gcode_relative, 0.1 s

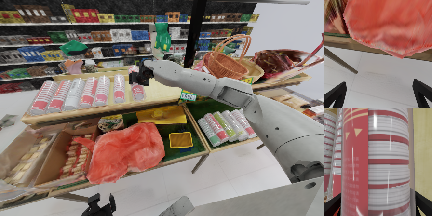R 793 -104 535, 71 20 -68, -9 -93 -37, 75. L 376 294 130, 78 6 -62, -2 -99 -12, 89. Base. Head -28 42. Camera 177 27 858, 65 -35 -67, -47 -88 0

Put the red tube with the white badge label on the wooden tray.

T1 G91 G1 X15.6 Y-1.6 Z-3.6 A0.1 B0.7 C-0.9 S64.7
